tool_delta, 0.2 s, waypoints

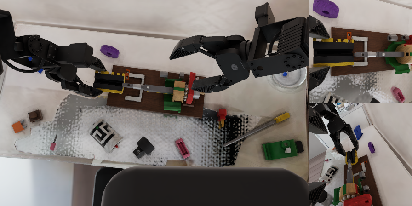R 61 668 211, -77 64 1, 55 66 -51, 92. L -148 808 232, 52 85 -6, -13 1 -99, 55. Camera 855, 0 98 21, 100 0 0

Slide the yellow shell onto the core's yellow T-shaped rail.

R500500501500500501499 L511500506498501500459
